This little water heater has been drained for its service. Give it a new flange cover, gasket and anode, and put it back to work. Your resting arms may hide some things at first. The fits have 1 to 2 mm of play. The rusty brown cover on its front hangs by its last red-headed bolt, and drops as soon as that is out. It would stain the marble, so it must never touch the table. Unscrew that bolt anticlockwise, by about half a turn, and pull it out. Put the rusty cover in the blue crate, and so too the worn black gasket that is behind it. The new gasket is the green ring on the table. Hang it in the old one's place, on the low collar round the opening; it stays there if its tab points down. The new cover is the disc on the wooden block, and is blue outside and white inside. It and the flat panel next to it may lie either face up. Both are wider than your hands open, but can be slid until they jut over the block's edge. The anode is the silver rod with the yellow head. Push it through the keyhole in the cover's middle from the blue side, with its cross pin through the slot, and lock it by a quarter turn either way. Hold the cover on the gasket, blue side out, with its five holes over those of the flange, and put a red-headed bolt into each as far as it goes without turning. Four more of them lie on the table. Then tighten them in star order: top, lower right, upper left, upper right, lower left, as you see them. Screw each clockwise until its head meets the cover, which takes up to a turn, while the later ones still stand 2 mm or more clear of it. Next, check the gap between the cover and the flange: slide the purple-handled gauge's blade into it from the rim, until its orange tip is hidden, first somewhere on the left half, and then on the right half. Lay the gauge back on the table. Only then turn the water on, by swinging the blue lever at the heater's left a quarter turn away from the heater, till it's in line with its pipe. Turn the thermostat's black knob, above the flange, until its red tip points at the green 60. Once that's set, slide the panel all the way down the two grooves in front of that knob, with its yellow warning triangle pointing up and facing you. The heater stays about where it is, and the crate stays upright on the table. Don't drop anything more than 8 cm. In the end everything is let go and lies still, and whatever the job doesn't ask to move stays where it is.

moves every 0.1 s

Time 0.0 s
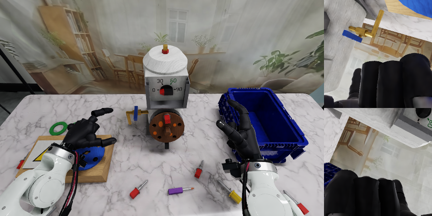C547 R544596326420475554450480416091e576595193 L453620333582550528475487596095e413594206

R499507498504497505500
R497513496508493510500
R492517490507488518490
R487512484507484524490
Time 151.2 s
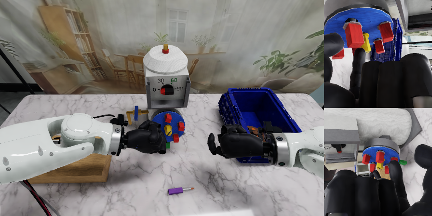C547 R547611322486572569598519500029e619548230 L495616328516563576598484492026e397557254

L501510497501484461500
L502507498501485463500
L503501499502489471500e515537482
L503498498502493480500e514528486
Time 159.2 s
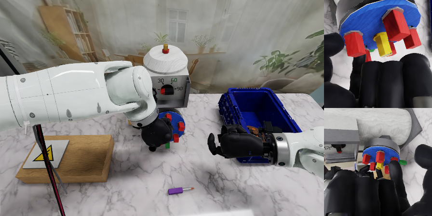C547 R547611322486571569598519500029e619548230 L493617332481566572567563461025e419539274

L498500487499495489500
L496502486500490477500
L496503488501486466500
L493509491500483461500
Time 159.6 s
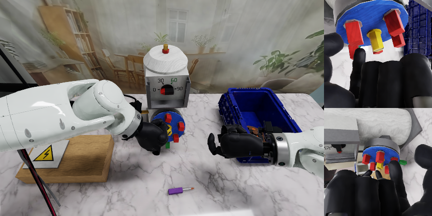C547 R547611322486571569598519500029e619548230 L493616328497569572591531474026e405549264

L497511495501482458500
L499512497501482457500
L501511497501482458500
L501508499502483461500
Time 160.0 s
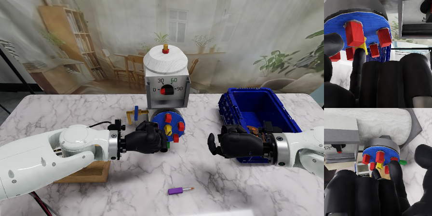C547 R547611322486571569598519500029e619548230 L495617329521560577595469498026e397564249

L502506499502485463500
L503500499502490471500
L502496499502493480500
L501496502501496490500
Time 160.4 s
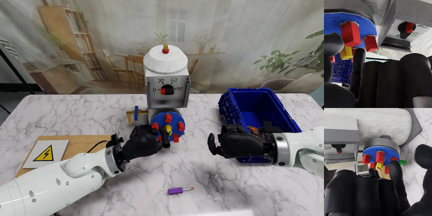C547 R547611322486571569598519500029e619548230 L496615329530547583577437508026e402575243

hold
hold
hold
hold
L499502506500501502500
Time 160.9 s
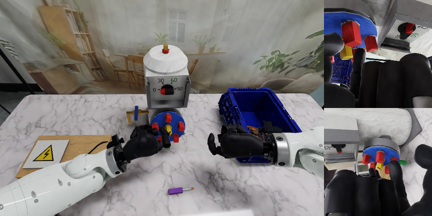C547 R547611322486571569598519500029e619548230 L496616329530547583576436509026e403576243

L498504512500502504500
L498502513501501503500
L499501510
L500500504500500500490
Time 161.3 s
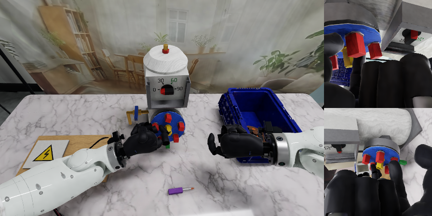C547 R547611322486571569598519500029e619548230 L495618332530548582578438508026e405576245

L500498502500500500490
L500497501501500501479
L500497501501501501483
L499495502501503505488
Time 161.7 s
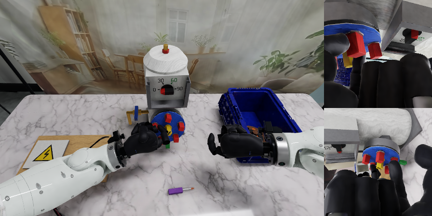C547 R547611322486571569598519500029e619548230 L496618333530548582579439507017e405576246

L499493502501504510488
L499492503501506517488
L499491503501509522490
L499492503500509524490
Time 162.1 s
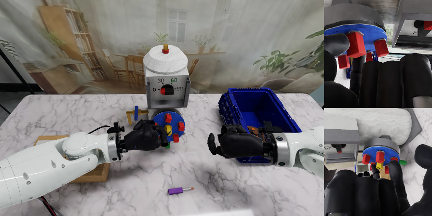C547 R547611322486571569598519500029e619548230 L495618333523558578593464499017e400568250

L499493503500509524490
L500494503501507519490
L500495503501505513490
L501495503500505513490
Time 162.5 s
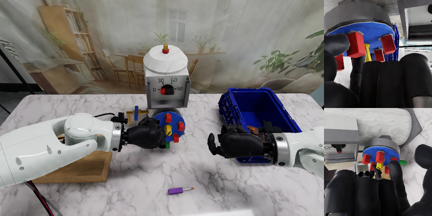C547 R547611322486571569598519500029e619548230 L494618333514564575599490490017e399560255

L501494503500506515490
L501494503501506515490
L501495503501506515490
L501495503501506515490
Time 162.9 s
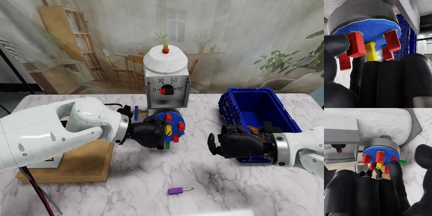C547 R547611322486571569598519500029e619548230 L494618333506568573598512482017e402555260

L501495503501506515490
L500497502500506515490
L498499501499506515490
L500500500500500500490
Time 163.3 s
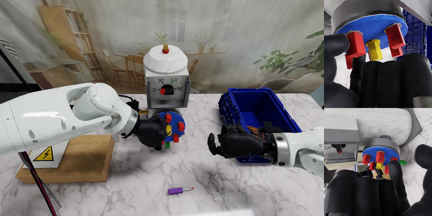C547 R547611322486571569598519500029e619548230 L494618333499569572592529475017e406550265

L500500500500500500490
L498500499500501503490
hold
hold
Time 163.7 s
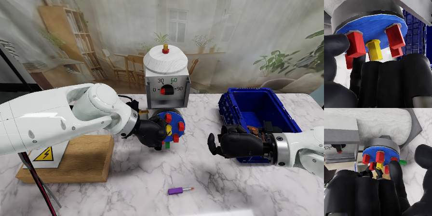C547 R547611322486571569598519500029e619548231 L494618333498569572592529475017e405550265

hold
R481500500499499502500 L499499498500501500520
R463499499498497504500 L500499497500501500520
R446498498497496507500 L499495488500501500511
R442499500496497507500 L497492481
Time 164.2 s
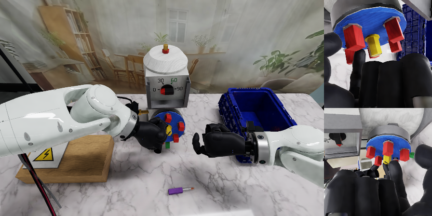C547 R532611322480573566597525502029e615552236 L494617329499569572592529474029e403549263

R447504510495497507500 L478488471500499501500
R456508521495497507500 L459486465
R481508519497499503500 L443489476
R499504511 L437492488501499500500
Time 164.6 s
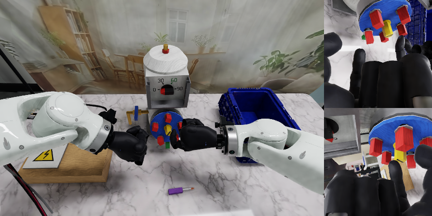C547 R518614328472574561595532504030e607559245 L477613318498569572592529474029e390545252

R504502505 L453495495
L474497494500500500500
L492497495
L496499500
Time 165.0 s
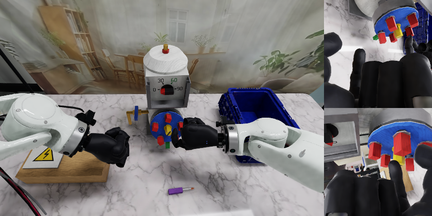C547 R519614328473574561595532503030e607560245 L467612316498570572592529474029e384542245

hold
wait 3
R499503506501500500500
R498506512
R499505512
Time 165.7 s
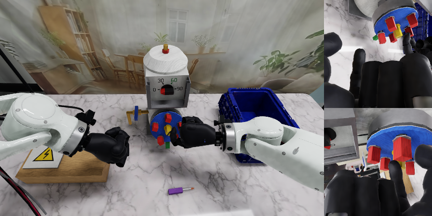C547 R518615331472574561595532504030e605561247 L467611317498569572592529474029e384542245

R501503509
R501501504501500500486
R500500501501500500486
R500501500501500501477
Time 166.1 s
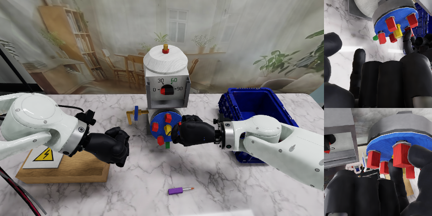C547 R518616333472574562594532504017e604561248 L467611317498569572592529474029e384542245

R501502500500501501483
R501503500499503505488
R501504499499504508488
R501505499499506515488
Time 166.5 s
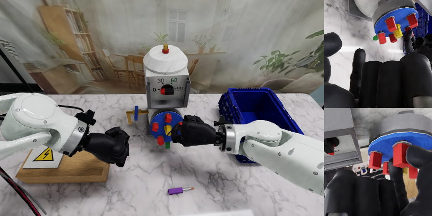C547 R518616333469572562592539501016e604563247 L467611317498569572592529474029e384542245

R500504500498508520490
R501503500499506516490
R500501500500504512490
R500498499500502505518
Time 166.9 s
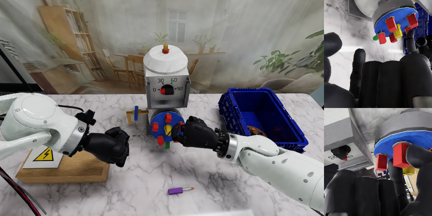C547 R517616333457563564579561493016e601569244 L467611317498569572592529474029e384542245

R500497498500500499518
R500492494502497494512
R499489492503495490500
R498488492503491478500
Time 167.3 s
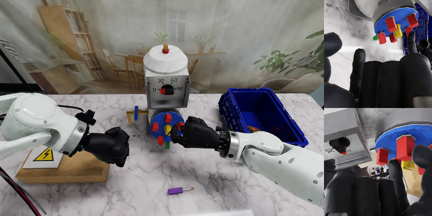C547 R517614330463568563587549499026e604565244 L467611317498569572592529474029e384542245

R496489492504487467500
R495488498506485460500
R494493501505484457500
R495494502505484456500
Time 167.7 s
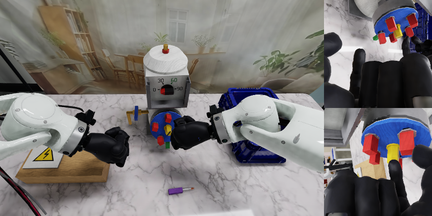C547 R517614329491578562598498517026e605554251 L467611317498569572592529474029e384542245

R497497501504484456500
R500498501503485459500
R502499502503486461500
R506501502502491471500
